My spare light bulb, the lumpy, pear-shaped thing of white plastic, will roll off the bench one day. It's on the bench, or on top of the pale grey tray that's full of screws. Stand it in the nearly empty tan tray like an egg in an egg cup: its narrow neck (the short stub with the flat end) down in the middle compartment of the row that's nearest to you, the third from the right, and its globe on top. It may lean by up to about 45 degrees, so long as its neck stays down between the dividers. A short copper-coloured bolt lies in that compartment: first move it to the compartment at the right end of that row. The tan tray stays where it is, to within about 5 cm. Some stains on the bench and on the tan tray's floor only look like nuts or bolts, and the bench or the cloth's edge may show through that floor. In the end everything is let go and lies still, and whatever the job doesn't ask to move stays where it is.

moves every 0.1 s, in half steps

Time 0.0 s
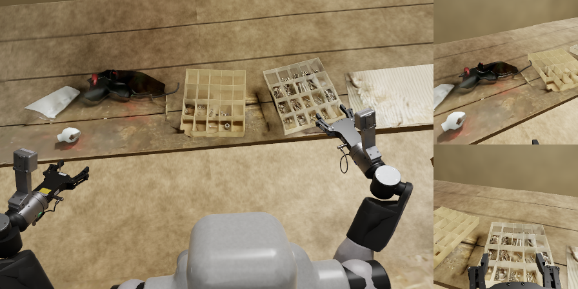C566 R583725376467527591594498535070e583752253 L400725333525557579596499471071e414730219

R472502504495492492493
R445506509489484485493
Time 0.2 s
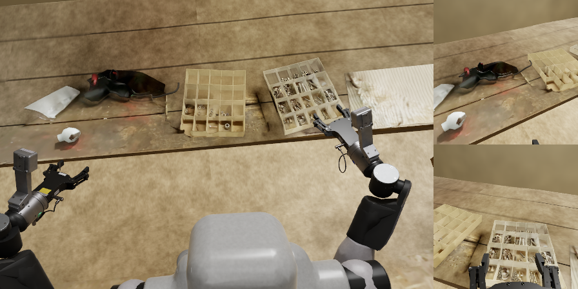C566 R580725376465530589592496538067e586751255 L400725333525557579596499471071e414730219

R411514514482470471483
R391522517474460460487
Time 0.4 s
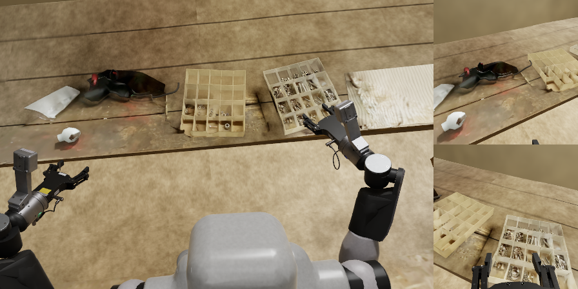C566 R569728377458541581586491550057e593749260 L400725333525557579596499471071e414730219

R387528519473454456481
R395530519473454454488
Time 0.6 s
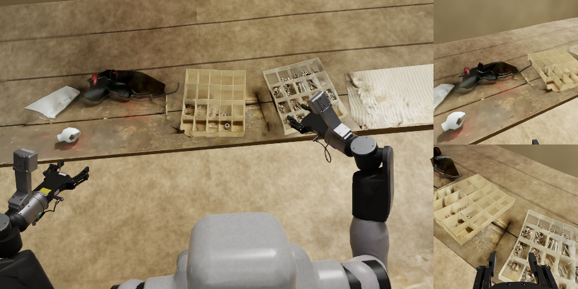C566 R557732378452556568575485565046e603742271 L400725333525557579596499471071e414730219

R403536520473454454483
R406534524475456454488
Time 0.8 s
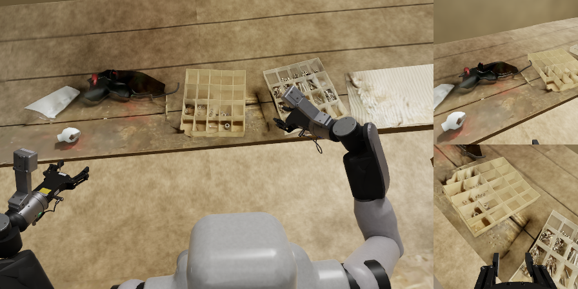C566 R546737379451570553560483578036e609733284 L400725333525557579596499471071e414730219

R408536526475456454483
R406536526475456454488e477374645
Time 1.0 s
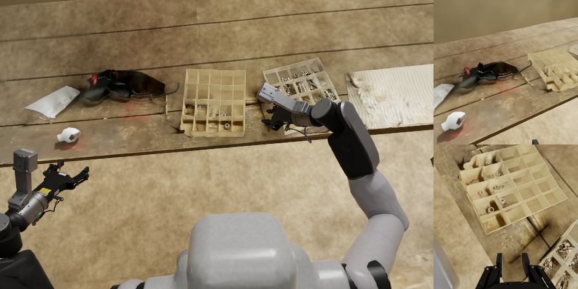C566 R536742380456582537544484588026e609722298 L400725333525557579596499471071e414730219

R406536528475456456489e441372639
R398536526475454456494
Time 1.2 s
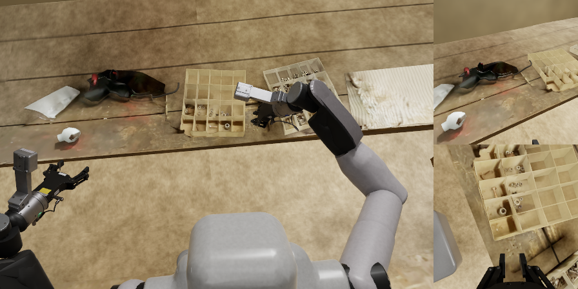C566 R527748382464591521526488596019e602710311 L400725333525557579596499471071e414730219

R392536525475456458500
R388538523476458460500
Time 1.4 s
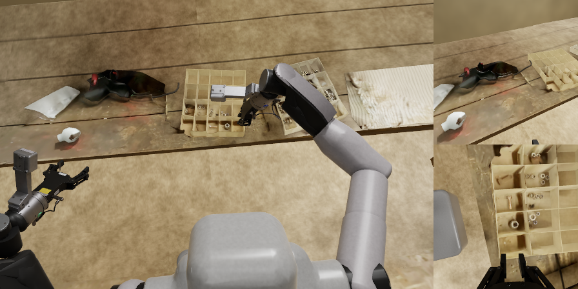C566 R516753383474596506509496600017e588698322 L400725333525557579596499471071e414730219

R414528527486474471500
R434518524495486482500
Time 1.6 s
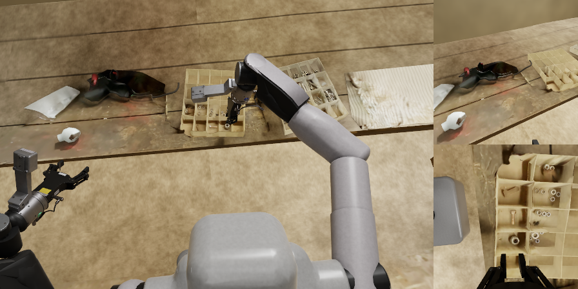C566 R508756386483598501500499600017e574690326 L400725333525557579596499471071e414730219

R465510512498496494500
R484502501
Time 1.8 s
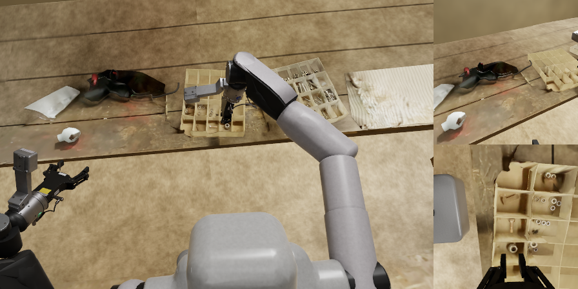C566 R505757386485599500499500600017e568688327 L400725333525557579596499471071e414730219

hold
hold
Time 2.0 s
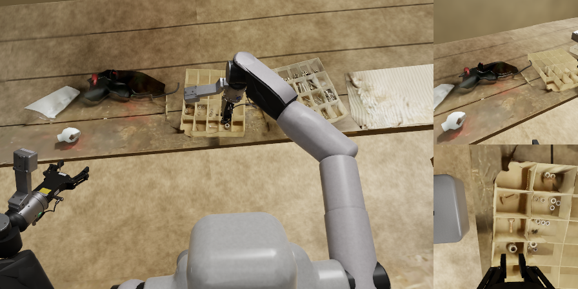C566 R505757387485599500499500600017e568688327 L400725333525557579596499471071e414730219

hold
R482508501498504496500
R466516502499508492500
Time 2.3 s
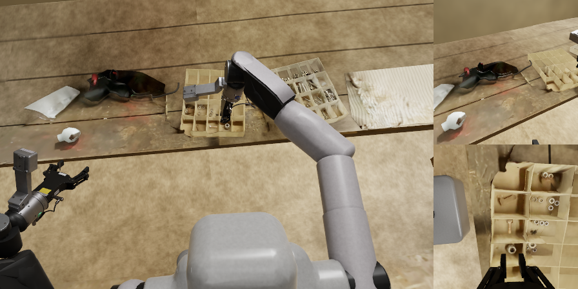C566 R503758387486599500502500600017e565688327 L400725333525557579596499471071e414730219

R462536498500506492500
R472552498500504492500
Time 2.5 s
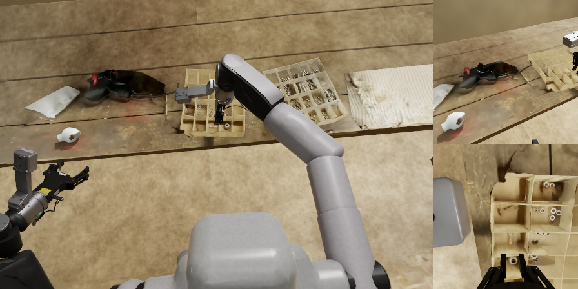C566 R499761387488599500504500600017e559689326 L400725333525557579596499471071e414730219

R488552499e466508494
R494542498e480502497
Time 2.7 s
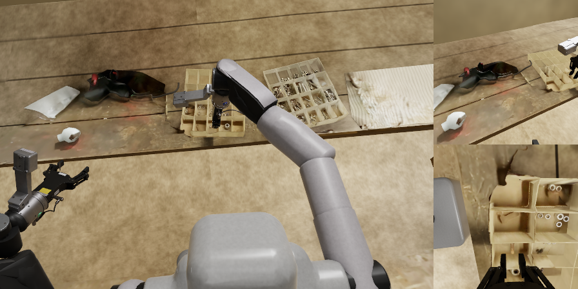C566 R498766386489599500505501600017e555690325 L400725333525557579596499471071e414730219

R504520502
R502506500
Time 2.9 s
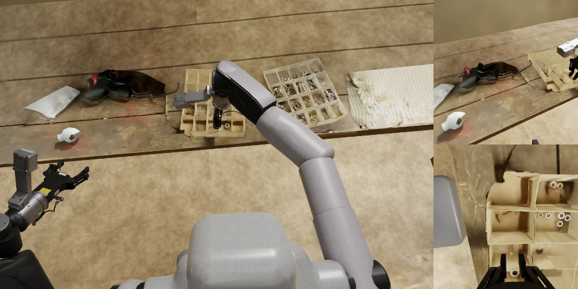C566 R498767387490600500505500600017e555690325 L400725333525557579596499471071e414730219

hold
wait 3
R494506500500498502494
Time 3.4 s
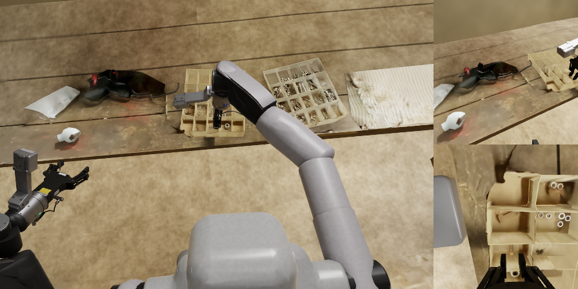C566 R498768387490599500504500600016e555690325 L400725333525557579596499471071e414730219

R492510500500500502494
R494516498
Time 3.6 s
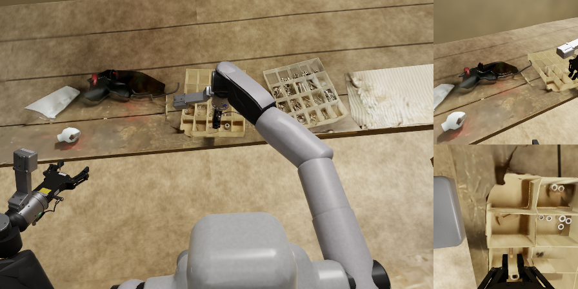C566 R497769387490599500504500600012e554691325 L400725333525557579596499471071e414730219

R496520498
R498520498
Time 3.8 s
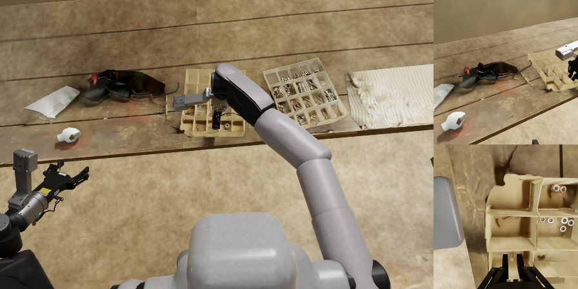C566 R497771387490599500504500600012e553692325 L400725333525557579596499471071e414730219

R496518500
R496514500
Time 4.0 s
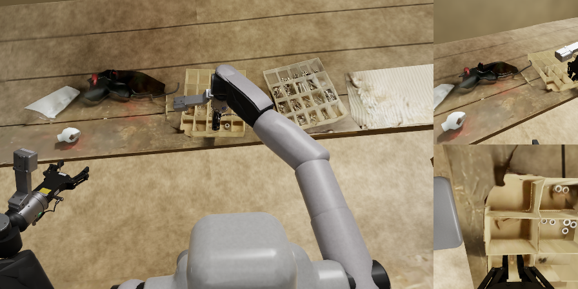C566 R497772387489599500504500600012e552693324 L400725333525557579596499471071e414730219

R498512498e494494500
R500510498e496492500
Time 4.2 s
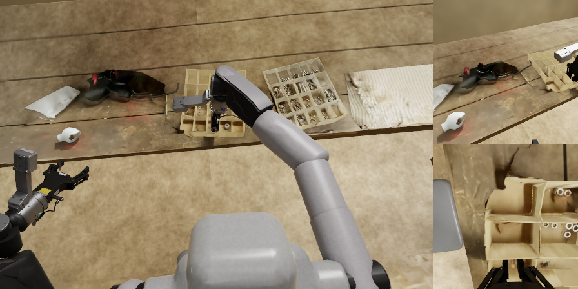C566 R496773386488599500505501600012e552692324 L400725333525557579596499471071e414730219

R506508502
R504508502
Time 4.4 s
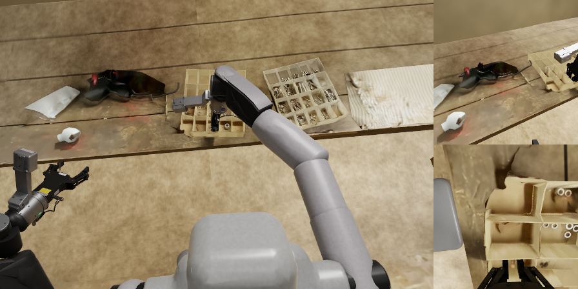C566 R496773387489599500504500600012e551692324 L400725333525557579596499471071e414730219

R504506502
R506506500
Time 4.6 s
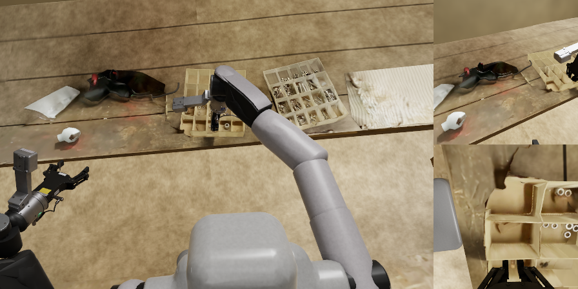C566 R496773387489599500504500600011e551692324 L400725333525557579596499471071e414730219

R506506500
R506506500
R504506498
R506506498
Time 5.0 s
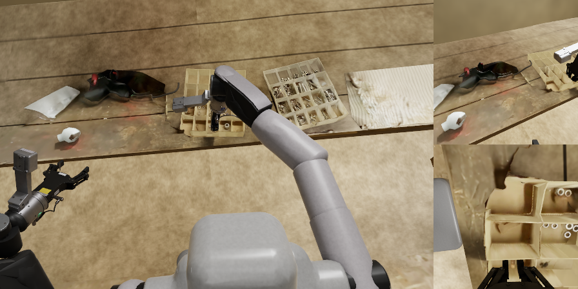C566 R496773387489599500504500600011e551692324 L400725333525557579596499471071e414730219

R506506500
R506506500
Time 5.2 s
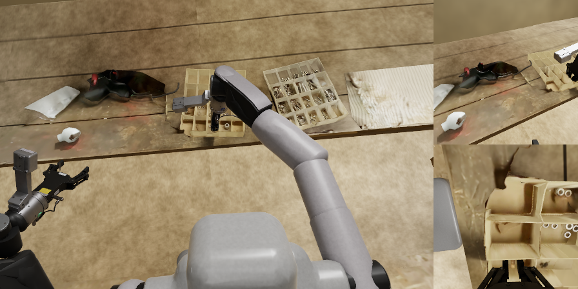C566 R496773387489599500504500600011e551692324 L400725333525557579596499471071e414730219

R506506498
R504506498
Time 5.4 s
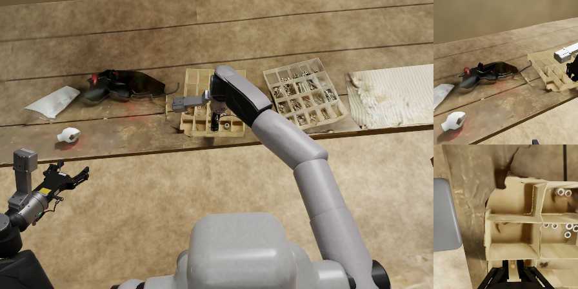C566 R496773387489599500504500600011e551692324 L400725333525557579596499471071e414730219

R504506500
R504506500
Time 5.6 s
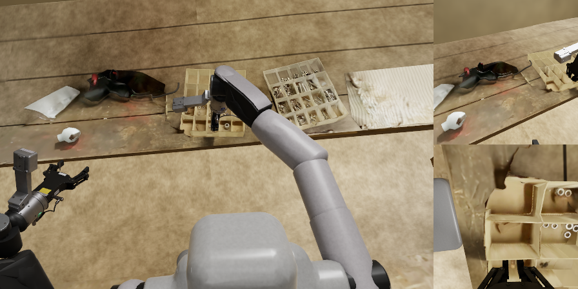C566 R496773387489599500504500600011e551692324 L400725333525557579596499471071e414730219

R506506500
R506506498
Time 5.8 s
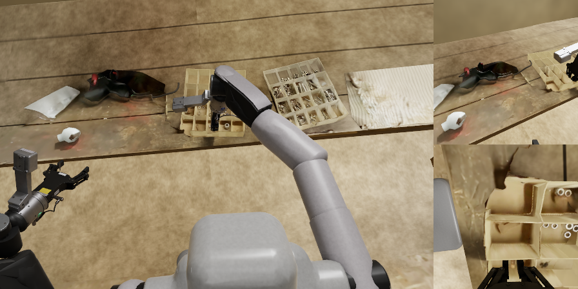C566 R496773387489599500504500600011e551692324 L400725333525557579596499471071e414730219

R504506498
R506506498
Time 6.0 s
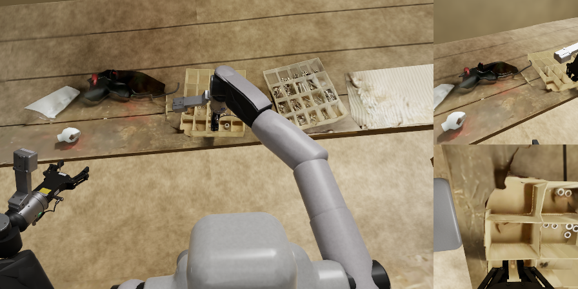C566 R496773387489599500504500600011e551692324 L400725333525557579596499471071e414730219

R506506498
R504506498
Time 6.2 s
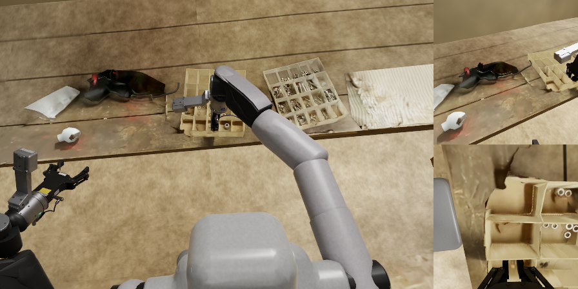C566 R496773387489599500504500600011e551692324 L400725333525557579596499471071e414730219

R504506498500500498489
R504506498500500498489
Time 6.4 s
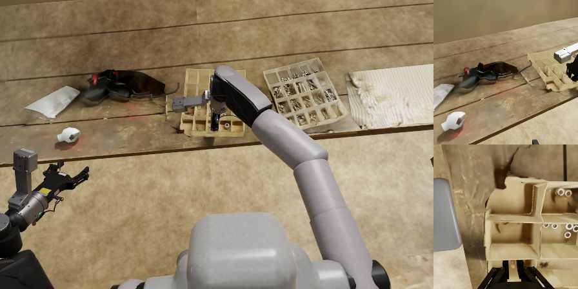C566 R496773387489599501504500600011e551692324 L400725333525557579596499471071e414730219

R506504498500500498490
R506504498500500498490
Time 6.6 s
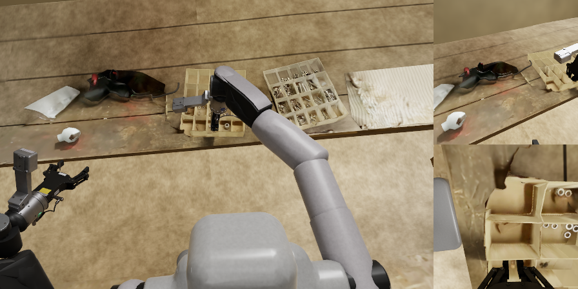C566 R496773387489599501504500600011e551692324 L400725333525557579596499471071e414730219

R504498498500500498490
R504490500
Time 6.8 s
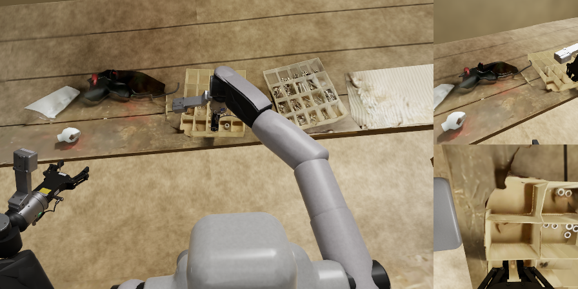C566 R496773387489599501504500600011e552691324 L400725333525557579596499471071e414730219

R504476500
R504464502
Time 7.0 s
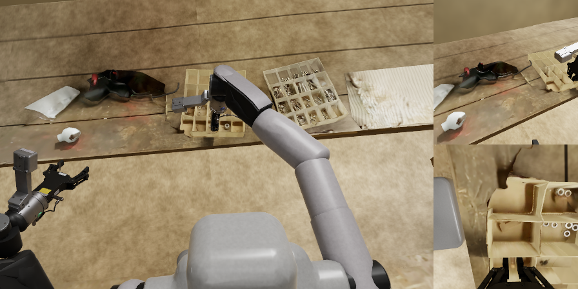C566 R496771386490599500504500600009e552690325 L400725333525557579596499471071e414730219

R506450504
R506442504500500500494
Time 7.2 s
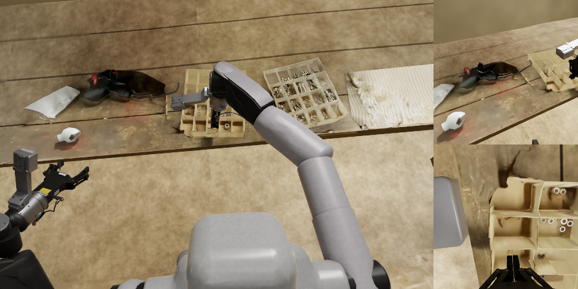C566 R496766386490599500504501600000e554688325 L400725333525557579596499471071e414730219

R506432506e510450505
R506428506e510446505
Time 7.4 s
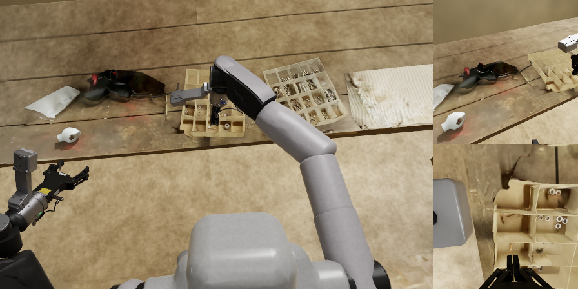C566 R496760386489599499504501600000e554684326 L400725333525557579596499471071e414730219

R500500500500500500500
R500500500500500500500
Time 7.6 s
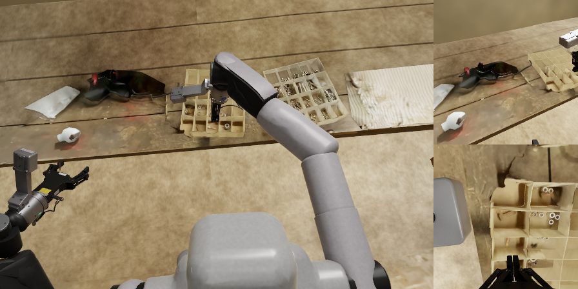C566 R497760386489599499504501600000e555682326 L400725333525557579596499471071e414730219

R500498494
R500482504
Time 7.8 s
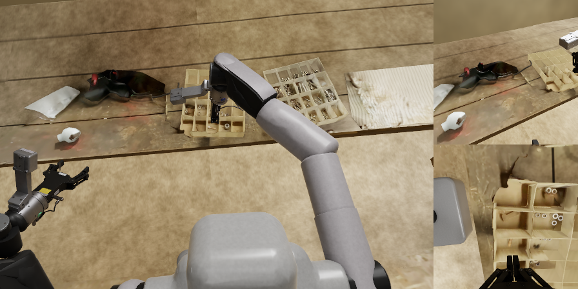C566 R496759386489599499503501600000e554682326 L400725333525557579596499471071e414730219

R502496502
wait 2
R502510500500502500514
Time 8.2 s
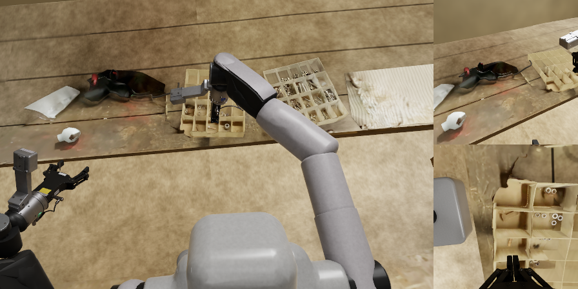C566 R496759386489599499504501600001e555682326 L400725333525557579596499471071e414730219

R502524500502502500514
R502540500502502500509
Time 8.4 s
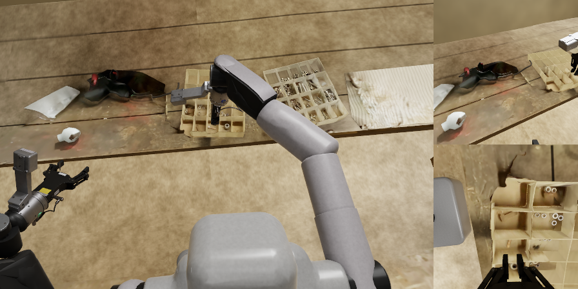C566 R497762386490599501504500600012e555683326 L400725333525557579596499471071e414730219

R502546498
R502538498
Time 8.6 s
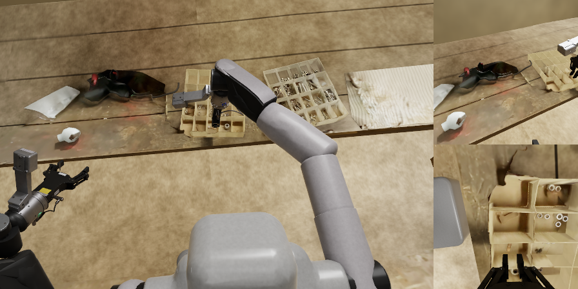C566 R497766386490599501505500600012e555686326 L400725333525557579596499471071e414730219

R500526498
R498512498
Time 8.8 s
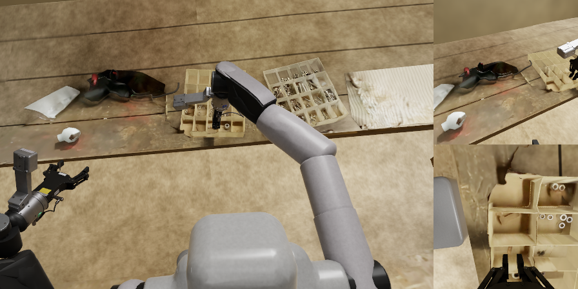C566 R497768386490599500505500600012e555687326 L400725333525557579596499471071e414730219

R496504500
hold
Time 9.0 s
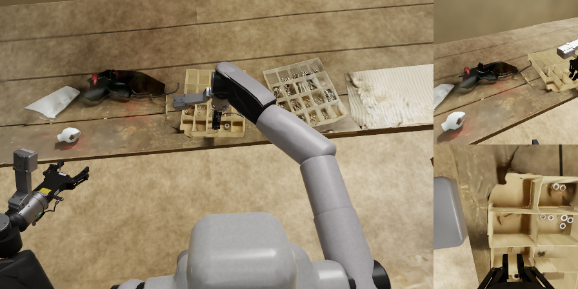C566 R497768386490599500505500600012e555687326 L400725333525557579596499471071e414730219

hold
hold
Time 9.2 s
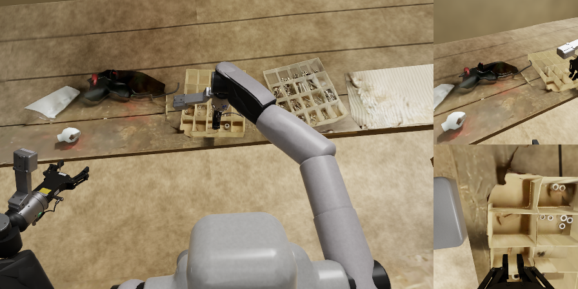C566 R497768386490599500505500600012e555687326 L400725333525557579596499471071e414730219

hold
R496506498
R496512498
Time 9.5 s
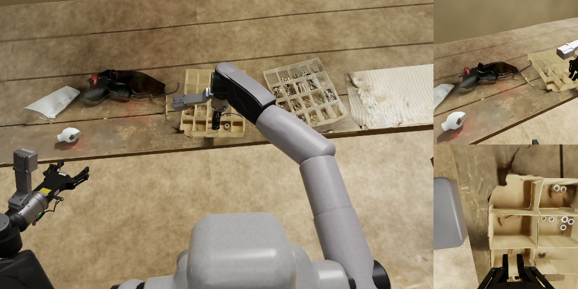C566 R497769386489599500505500600012e554687326 L400725333525557579596499471071e414730219

R498514498
R500514500
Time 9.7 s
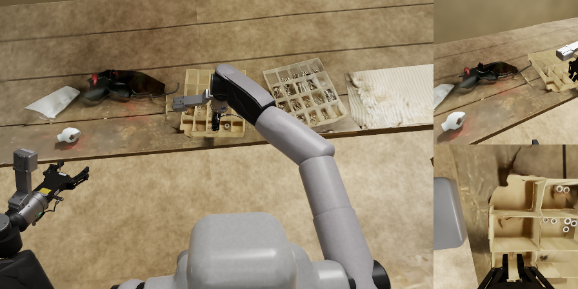C566 R497770386489599500505500600012e554688325 L400725333525557579596499471071e414730219

R500510500
R500508500
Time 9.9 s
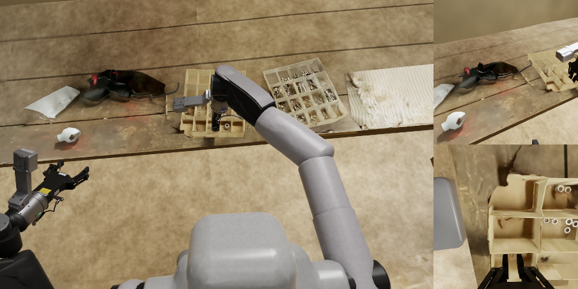C566 R497771386489599500505500600012e554689325 L400725333525557579596499471071e414730219

R502506504
R501506508
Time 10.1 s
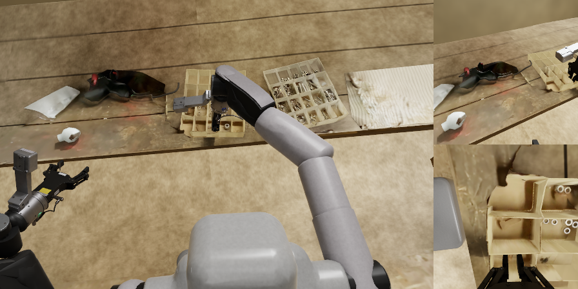C566 R497772386489599500505500600012e554689325 L400725333525557579596499471071e414730219

R502504506
hold
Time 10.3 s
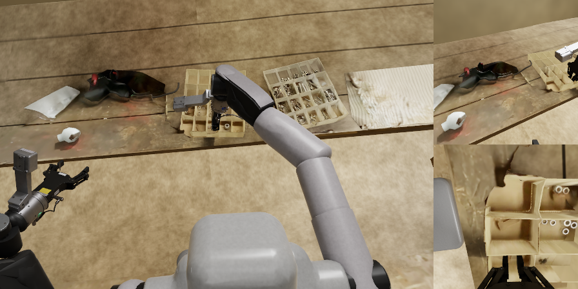C566 R497772386489599500505500600012e553689325 L400725333525557579596499471071e414730219

hold
hold
R500500496
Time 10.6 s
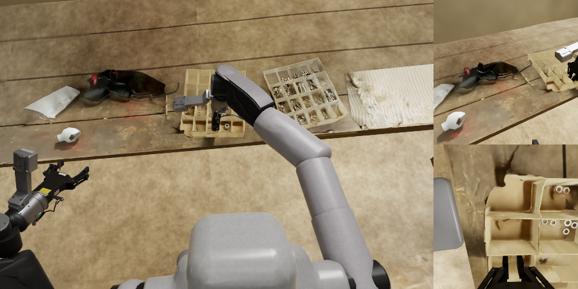C566 R496772386489599500505500600012e553689325 L400725333525557579596499471071e414730219

R496500494
R498502498
